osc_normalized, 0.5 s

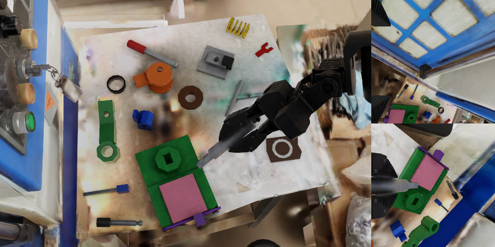R 328 -257 135, 28 59 -76, 94 1 35, 26. L 265 234 528, 54 -9 -84, -16 -99 0, 108. Camera 169 35 1039, 26 -26 -93, -71 -71 0

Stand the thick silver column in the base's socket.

[0.281, 0.208, 0.003, -0.424, -0.107, 0.350, 1.00, 0.000, 0.000, 0.000, 0.000, 0.000, 0.000, -1.00]
